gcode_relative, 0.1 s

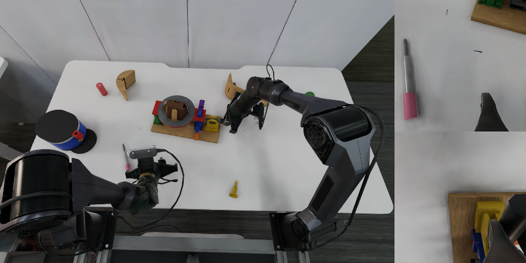R 367 -126 93, 5 29 -96, -98 18 1, 20. L 205 141 79, 67 6 -74, 14 -99 4, 39. Camera -12 3 765, 44 -2 -90, 0 -100 2

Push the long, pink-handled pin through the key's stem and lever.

T1 G91 G1 X0.0 Y0.0 Z0.0 A0.0 B0.0 C0.0 S0.0
T2 G91 G1 X-4.8 Y12.4 Z-1.0 A0.3 B-0.4 C2.0 S39.2
